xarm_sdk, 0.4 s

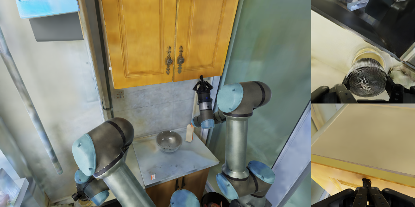R 494 -161 732, 66 -19 73, 27 96 0, 0. L 406 661 97, 32 19 -93, -50 87 0, 65. Camera -269 436 1055, 82 -31 -49, -35 -94 0
right.set_servo_cartesian([494.2, -161.2, 732.1, 0.0, 43.4, -15.6])
right.set_gripper_position(4)
left.set_servo_cartesian([406.0, 660.7, 97.3, 179.8, 21.8, -150.2])
left.set_gripper_position(627)

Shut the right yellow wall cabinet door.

right.set_servo_cartesian([495.9, -160.0, 732.3, 0.0, 43.3, -15.1])
right.set_gripper_position(0)
left.set_servo_cartesian([406.7, 665.2, 95.4, 179.8, 21.8, -149.7])
left.set_gripper_position(237)
